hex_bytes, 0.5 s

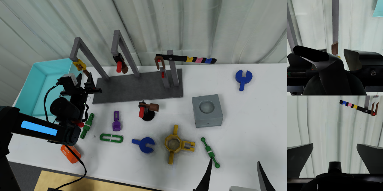R 75 441 69, 17 5 98, -98 0 17, 85. L -379 527 444, 8 -1 100, -100 0 8, 41. Camera 705, -22 84 50, 97 26 0

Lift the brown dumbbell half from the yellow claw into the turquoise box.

80080080080080080000080180B88280080080081E
